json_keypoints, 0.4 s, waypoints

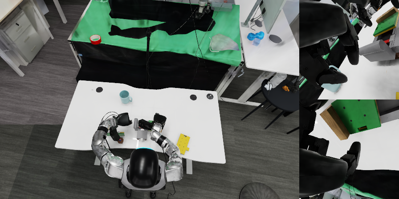R 359 -51 82, 2 11 -99, 100 -1 2, 89, tips -15 31 131, -16 135 130, -48 45 63. L 358 168 103, 51 12 -85, -4 99 11, 27, tips 5 -72 131, 6 -103 130, -40 -46 63. Camera -133 -16 1255, 51 1 -86, 5 -100 2
{"right": {"points": [356.8, -64.2, 200.9, 304.4, -50.2, 80.7, 413.6, -51.5, 82.6], "thumb": [-15.0, 30.9, 130.9], "index": [-15.9, 134.8, 129.6], "middle": [-47.7, 45.4, 62.5]}, "left": {"points": [296.6, 154.0, 205.2, 357.4, 191.2, 105.8, 359.3, 144.8, 100.6], "thumb": [5.3, -71.8, 130.9], "index": [6.2, -102.8, 130.0], "middle": [-40.0, -46.1, 63.0]}}

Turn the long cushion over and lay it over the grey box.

{"right": {"points": [328.3, -91.9, 220.9, 281.7, -104.1, 96.8, 393.1, -75.6, 105.8], "index": [-15.7, 134.1, 129.7]}, "left": {"points": [296.6, 154.0, 205.3, 357.5, 189.8, 105.8, 359.3, 146.1, 101.0], "thumb": [5.2, -70.9, 131.1], "index": [6.2, -102.6, 129.9]}}
